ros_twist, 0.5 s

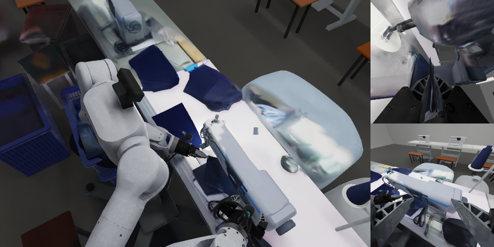R 250 -400 347, 75 31 -59, 38 -92 0, 82. L 300 -96 62, 66 -72 -24, 2 -30 95, 9. Camera -29 -472 1180, 26 45 -85, 87 -49 0

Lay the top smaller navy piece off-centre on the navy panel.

right_twist: {linear: {x: 0.000, y: 0.000, z: 0.000}, angular: {x: 0.00, y: 0.00, z: 0.00}}
right_gripper: {position: 0.082}
left_twist: {linear: {x: -0.023, y: 0.025, z: 0.030}, angular: {x: -0.08, y: 0.01, z: 0.02}}
left_gripper: {position: 0.000}
